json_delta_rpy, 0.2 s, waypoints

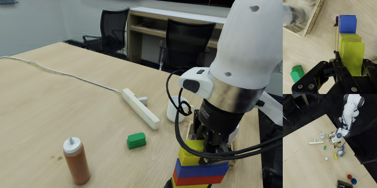R 379 319 149, 1 -1 -100, -69 72 -2, 32. Camera 356 611 485, 49 -67 -57, -78 -62 5

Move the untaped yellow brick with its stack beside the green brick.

{"arm": {"position": {"x": 0.3, "y": -0.7, "z": 3.7}, "rotation": {"roll": 9.7, "pitch": 9.1, "yaw": 0.8}, "grip": 0.00}}
